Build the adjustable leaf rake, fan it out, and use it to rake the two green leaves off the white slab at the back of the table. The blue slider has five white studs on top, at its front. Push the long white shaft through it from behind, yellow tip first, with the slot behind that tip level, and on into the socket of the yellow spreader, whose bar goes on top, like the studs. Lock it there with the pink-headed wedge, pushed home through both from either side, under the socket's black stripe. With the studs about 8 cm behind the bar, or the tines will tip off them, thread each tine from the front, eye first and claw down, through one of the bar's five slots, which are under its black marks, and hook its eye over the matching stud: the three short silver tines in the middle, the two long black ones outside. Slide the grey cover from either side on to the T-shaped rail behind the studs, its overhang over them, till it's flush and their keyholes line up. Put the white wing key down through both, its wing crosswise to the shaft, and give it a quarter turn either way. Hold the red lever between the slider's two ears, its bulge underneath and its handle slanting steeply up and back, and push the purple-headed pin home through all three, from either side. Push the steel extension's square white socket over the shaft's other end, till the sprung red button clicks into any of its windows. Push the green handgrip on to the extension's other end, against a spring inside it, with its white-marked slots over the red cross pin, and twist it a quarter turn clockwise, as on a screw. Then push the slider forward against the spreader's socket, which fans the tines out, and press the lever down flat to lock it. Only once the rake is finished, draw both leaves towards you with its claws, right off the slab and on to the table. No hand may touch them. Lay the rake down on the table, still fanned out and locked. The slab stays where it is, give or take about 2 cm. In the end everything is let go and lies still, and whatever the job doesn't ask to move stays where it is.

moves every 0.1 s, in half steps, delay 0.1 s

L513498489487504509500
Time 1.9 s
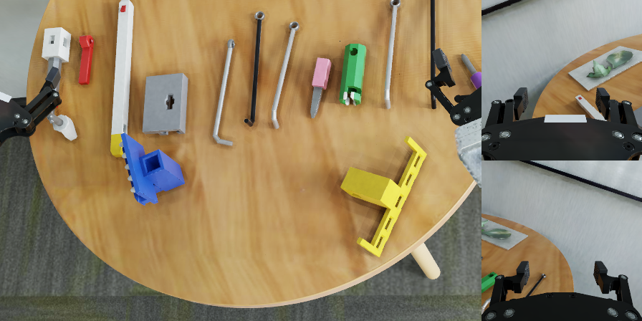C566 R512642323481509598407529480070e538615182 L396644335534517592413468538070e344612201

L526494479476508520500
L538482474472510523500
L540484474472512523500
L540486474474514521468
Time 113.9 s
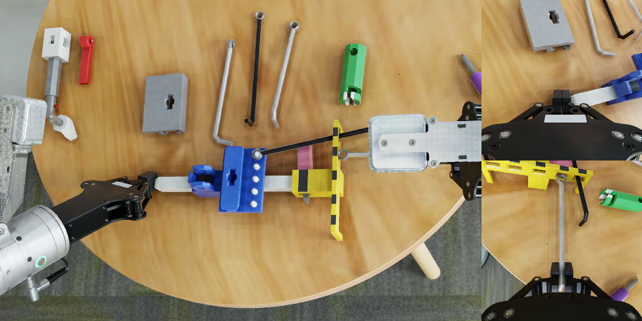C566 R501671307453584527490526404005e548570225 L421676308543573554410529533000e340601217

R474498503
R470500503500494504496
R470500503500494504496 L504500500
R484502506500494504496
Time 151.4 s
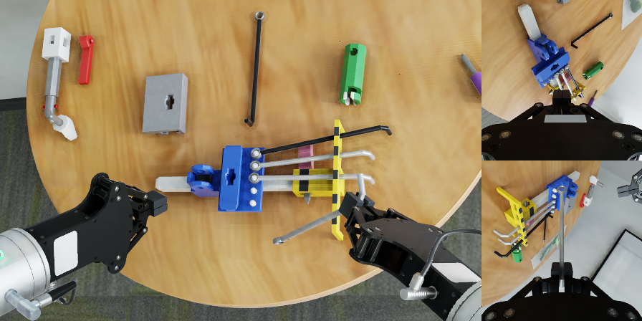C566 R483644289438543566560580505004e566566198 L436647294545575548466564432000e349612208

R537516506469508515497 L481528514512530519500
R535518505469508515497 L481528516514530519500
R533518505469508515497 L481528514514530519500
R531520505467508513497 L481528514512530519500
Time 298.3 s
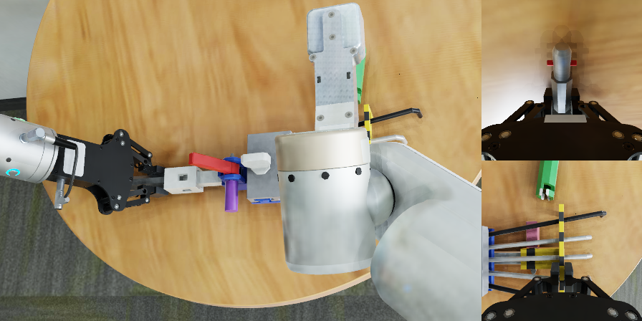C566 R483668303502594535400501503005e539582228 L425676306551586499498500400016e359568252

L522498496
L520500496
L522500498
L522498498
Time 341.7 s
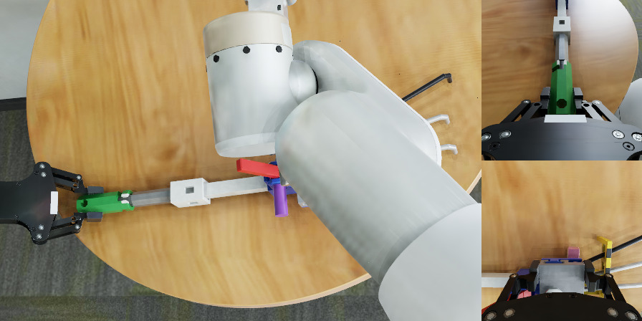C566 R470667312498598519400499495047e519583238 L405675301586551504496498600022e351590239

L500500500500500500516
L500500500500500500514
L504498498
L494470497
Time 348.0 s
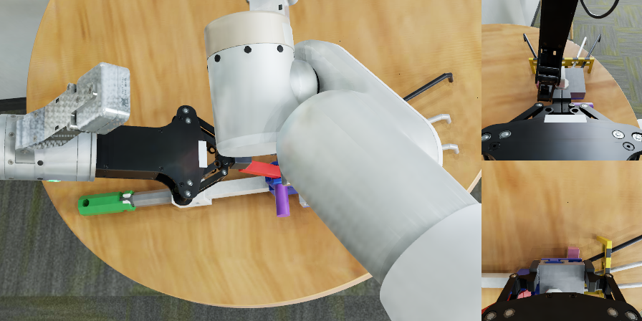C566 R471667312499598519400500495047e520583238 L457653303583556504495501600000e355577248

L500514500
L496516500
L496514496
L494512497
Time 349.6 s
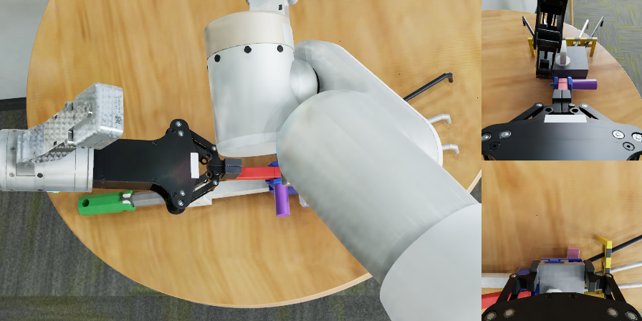C566 R471667312499598519400500495047e520583238 L451661303583555504495500600000e356581247

L494516497
L494516497
L496518496
L496518496
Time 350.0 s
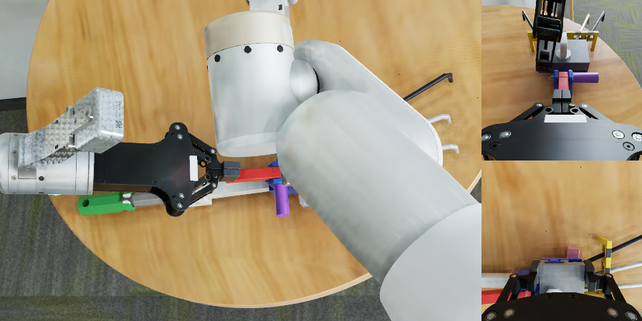C566 R471667312499598519400500495047e520583238 L451663303583555504495500600000e357582246

L496518496
L498516496
L500518496
L500518496
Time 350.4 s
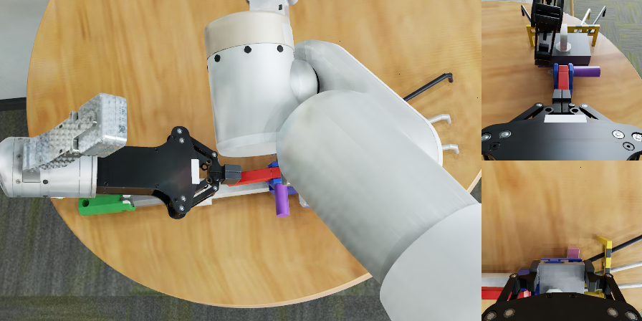C566 R471667312499598519400500495047e520583238 L450665303583555504495500600000e358583246

L498520496
L495524494
L500500500500500500500
L500500500
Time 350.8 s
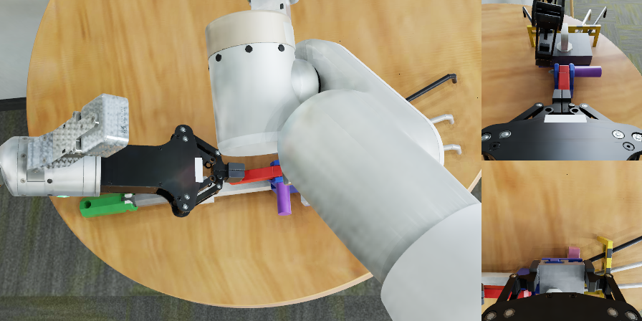C566 R471667312499598520400500495047e520583238 L451665304584554505495500600000e359584246

hold
hold
hold
R498500498500500502514 L472488499
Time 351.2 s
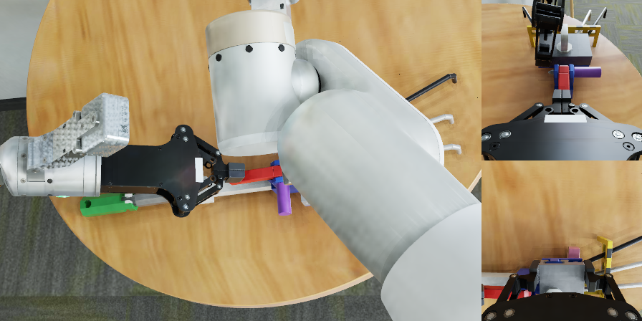C566 R471667312499598520400500495047e520583238 L451665304584554505495500600000e357583246

R498500498500500502512 L446474499
R500500500500500500510 L454478505
L456484504
L444486502
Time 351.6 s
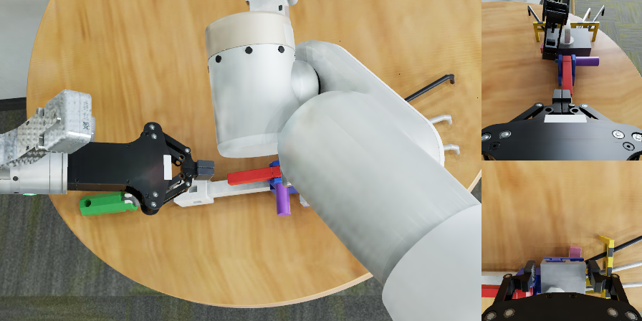C566 R470667312498598519400499495057e520583238 L443662303584554504496500600000e352581245

L427486509
R502474498 L470512503500500502528
R502446496 L512538497498500504528
R508432499 L549544489498500502523
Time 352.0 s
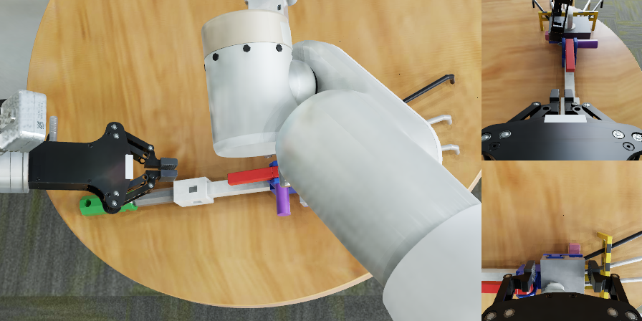C566 R470662310499598519400500495057e521582238 L436664304583556504495500600022e351581244

R514434501 L559538490500500502506
R516442500 L563532492
R540460500 L538518494
R564478498 L510508497
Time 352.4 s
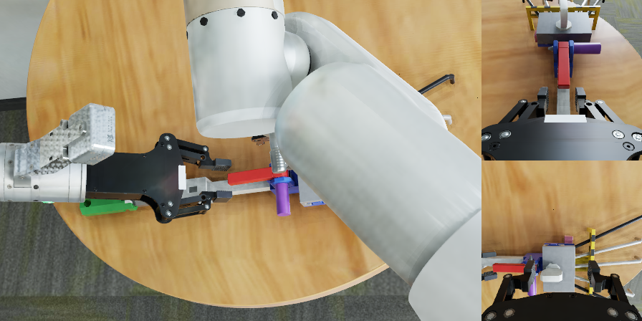C566 R474651310498598519400499494057e527577237 L447670303583556503496500600027e358585245

R578488496 L496502502
R576486496e552474479
R576486496e550472479
R580486496
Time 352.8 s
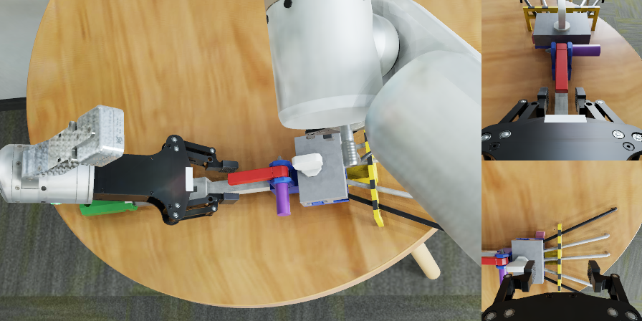C566 R488649309498598519400499495057e537574233 L447670303582556504495500600027e358585246

R578488494
R578486494
R576486494
R576490494
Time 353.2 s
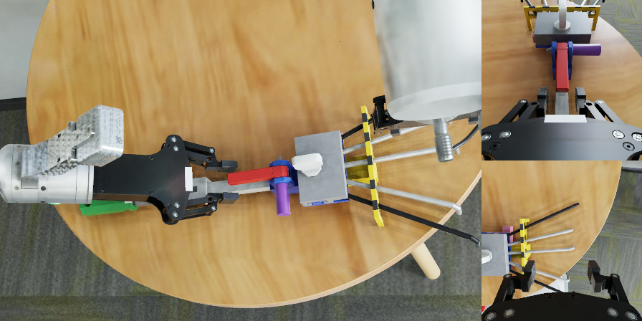C566 R503647308499598519400500494057e545571228 L446670303582556504495500600027e358585246

R576494494e532478477
R570496493e528476479
R550496497
R540500498
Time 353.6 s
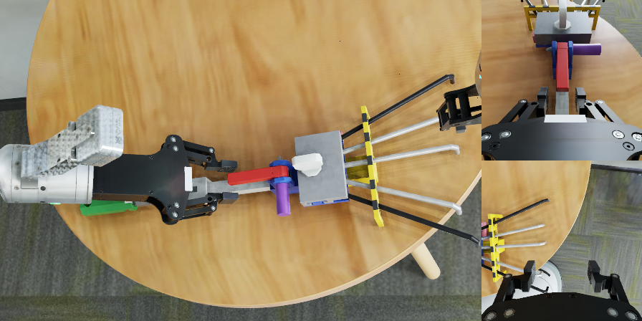C566 R516646307498598519400500495057e550568223 L446670303582557504495500600027e358585246

R536506496
R540508496e511482493
R530506497e508476497
R530500499
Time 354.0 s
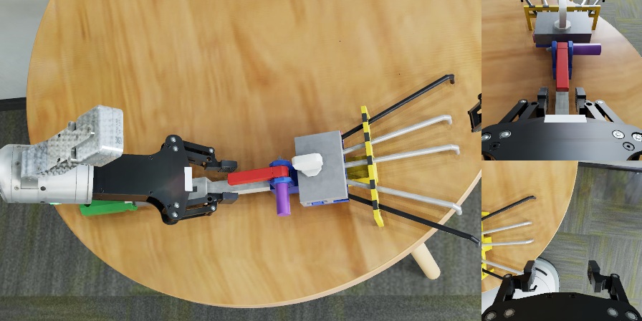C566 R521648306498598519400499494057e552567222 L446670303582557504495500600027e358585246

R524500500
R520502498
R520504498e502480502
R520504498e502476502
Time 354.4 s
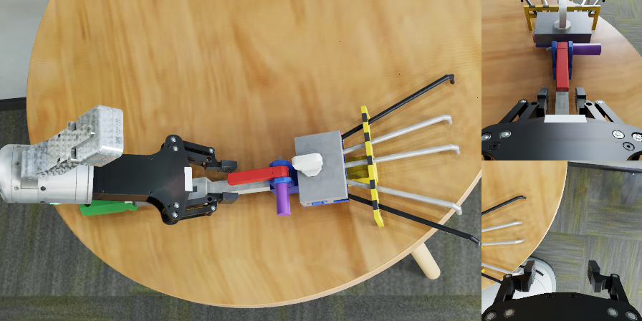C566 R524648305497598519400498494057e553564221 L446670303582557504495500600027e358585246

R524500500
R514500501
R506500501
R504500502
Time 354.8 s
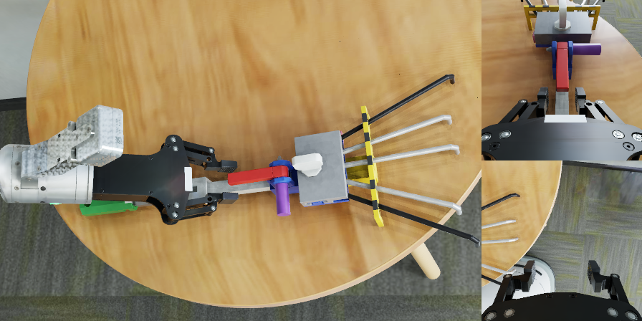C566 R526648305498598519400499495057e554562221 L446670303582557504495500600027e358585246

hold
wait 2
L508510499
L514516499
L518518496
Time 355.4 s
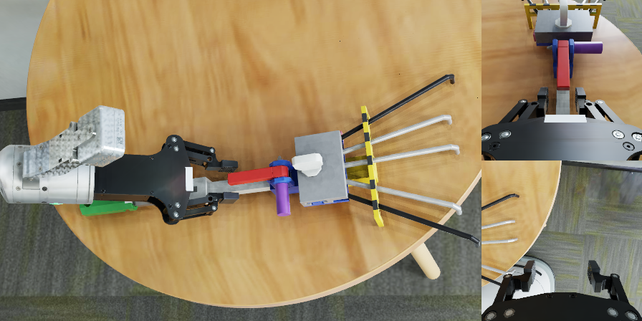C566 R527648305499598519400500495057e554562221 L447672303582557504495500600027e360586246

L514512499
L512510501
L514508501
L514508501
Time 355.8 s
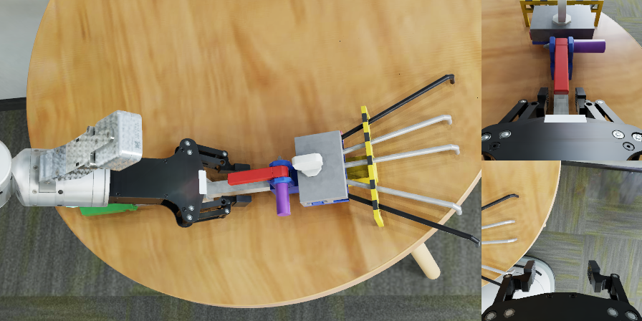C566 R527648306499598519400500495057e554562221 L450674303582557504495500600027e363588246

L512506501
L510504499
L510502499
L508500499498500498472
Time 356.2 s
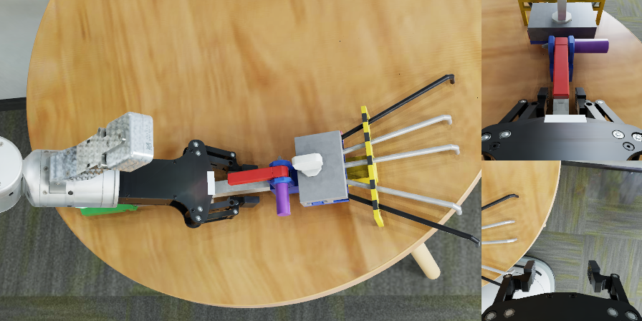C566 R527648306499598519400500495057e554562221 L451675303582557504495500600027e364589246

L504498500498500498472
L502498500500500500483
L504498500500500500487
L504498500500500500487
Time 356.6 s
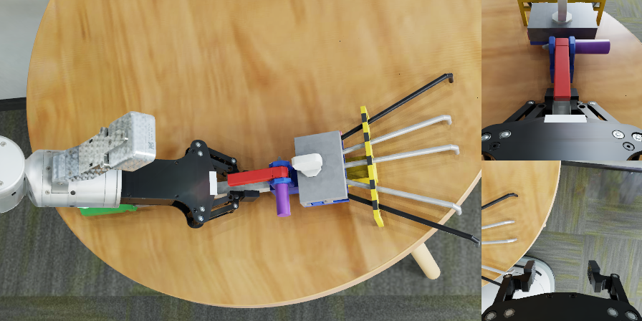C566 R527648306499598519400500495057e554562221 L451675303582557504495501600014e365589246

L502498500500500500487
hold
hold
hold
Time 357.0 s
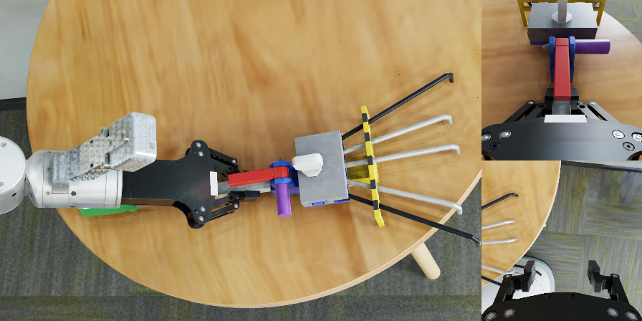C566 R527648306499598519400500495057e554562221 L451675303582557504495501600014e363587246

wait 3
L502466502
L500432504
L498418520498488502490
L497426532495478507490
L496434537493474509490
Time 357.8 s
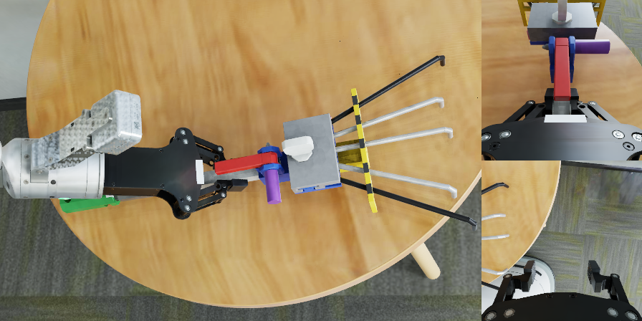C566 R527648306499598519400500495057e554562221 L450665305579561509486504599014e356581247

L494436543493470509490
L492442545495468509490
L492448543495466509490
L494456543495466507490
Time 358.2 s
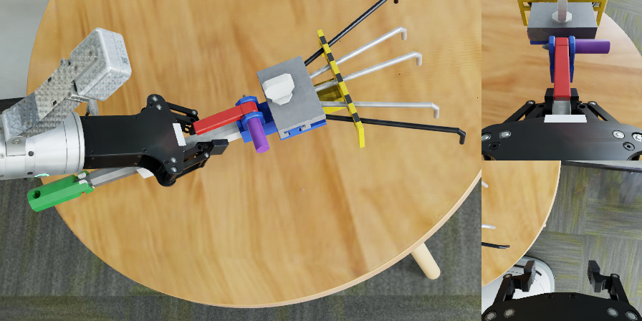C566 R527648306499598519400500495057e554562221 L447656313569569522463507593014e351575247

L494462543495466507490
L492470543495466507490e500506498
L492472545497466506490e504510500
L494476543496464504490
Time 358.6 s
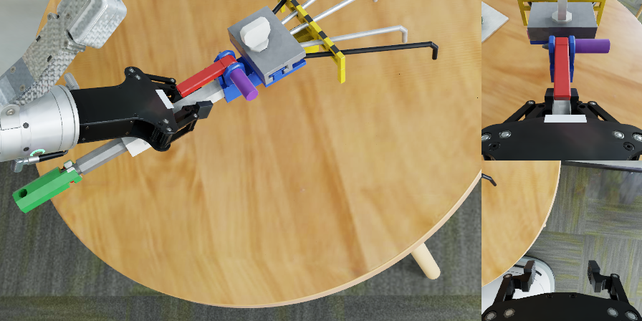C566 R527648306499598519400500495057e554562221 L443651322557574536440507580014e351574247

L496478541496466504490
L496480541498466502490
L494480543498464502490
L492484541498464504490
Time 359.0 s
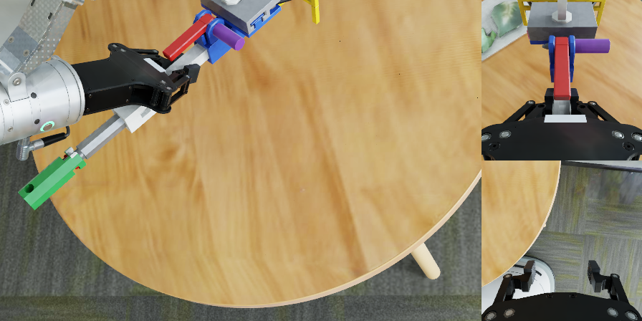C566 R527648306499598519400500495057e554562221 L440649330542578547421506562014e354576248

L492486543500464504490
L492494543500464502490
L490502541500464502490
L492508539502466500490
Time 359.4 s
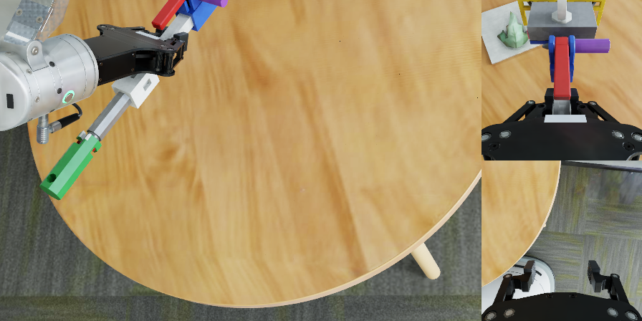C566 R527648306499598519400500495057e554562221 L437649338526579555408503539014e361579249

L495510535502472500490
L495510527502476500490
L498502516502486500490e522516498
L499502512502490500490
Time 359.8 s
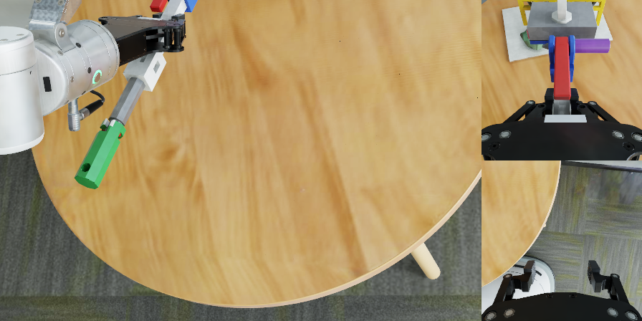C566 R527648306499598519400500495057e554562221 L436651343516579560403501524014e367582250

L497504514502488500490
L498506516502486500490
L498504516502486498490
L499504514502488498490
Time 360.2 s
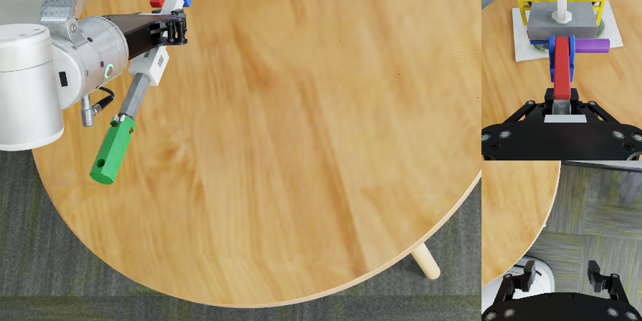C566 R527648306499598519400500495057e554562221 L435652345511578561401501516014e371584250

L497504514502488500490
L499502510502492500490
L501498506
L500496504
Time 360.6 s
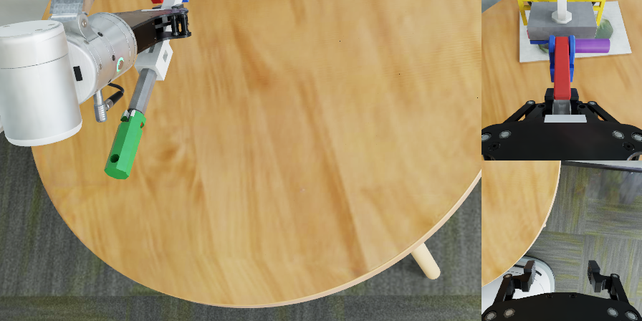C566 R527648306499598519400500495057e554562221 L435653347507578562401500511014e374585250

L502496504
L502496504
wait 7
L499516494
L499532486498498502490
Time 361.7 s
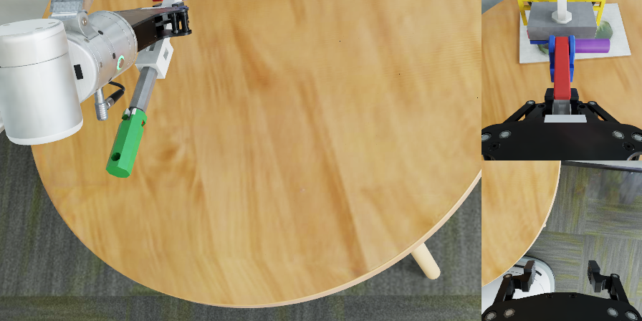C566 R527648306499598519400500495057e554562221 L435653348507577563401501511014e374585250

L500544480
L500540482
L499532488
L499530488
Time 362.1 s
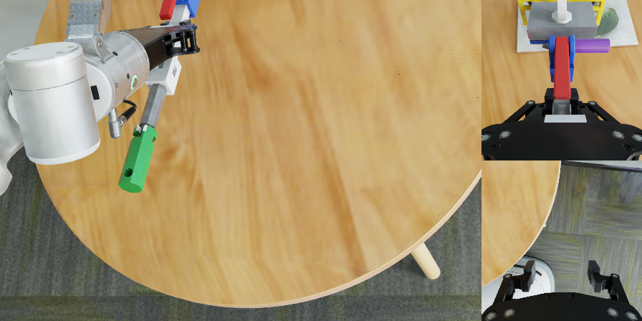C566 R527648306499598519400500495057e554562221 L435660345506578562400500510014e374588249

L500518482
L501510472
L498504458
L495506448
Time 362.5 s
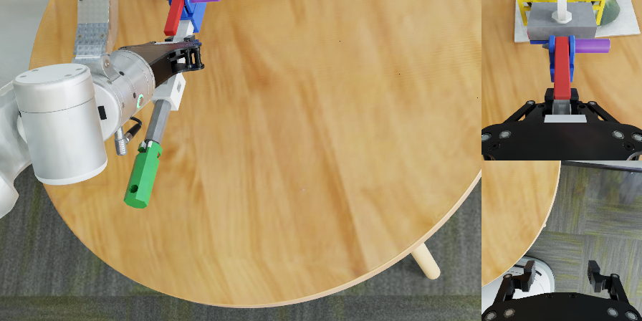C566 R527648306499598519400500495057e554562221 L434662340506578563400500510014e372590247

L498506442
L498504440
L498504440
L498504442
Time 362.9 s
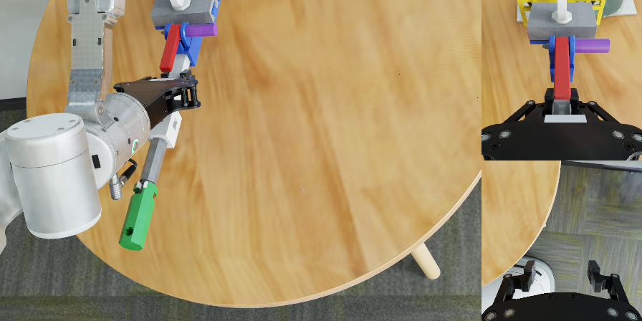C566 R527648306499598519400500495057e554562221 L433662329506578563400500510014e365592243

L498504442e473522475
L498504442e475522472
L498506440
L498504442
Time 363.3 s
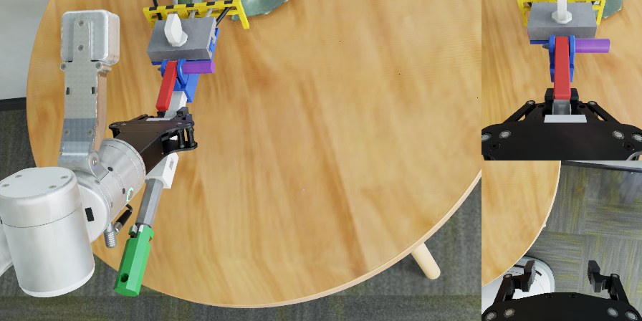C566 R527648306499598519400500495057e554562221 L433662318506578563400500509014e359596239

L498504442
L496506440
L496506444
L497506452
